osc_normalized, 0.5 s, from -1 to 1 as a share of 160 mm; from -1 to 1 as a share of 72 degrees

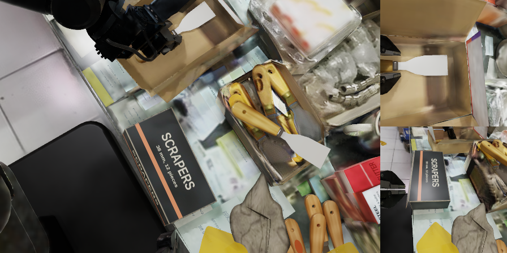R 176 -156 130, 31 52 -79, -9 -81 -57, 2. L 388 206 21, 47 11 -88, 9 -99 -8, 28. Camera 239 -122 951, 9 14 -99, 85 -52 0

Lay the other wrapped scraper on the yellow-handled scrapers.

[0.000, 0.000, 0.000, 0.000, 0.000, 0.000, 0.95, 0.001, -0.003, 0.002, 0.000, 0.000, 0.000, 1.00]
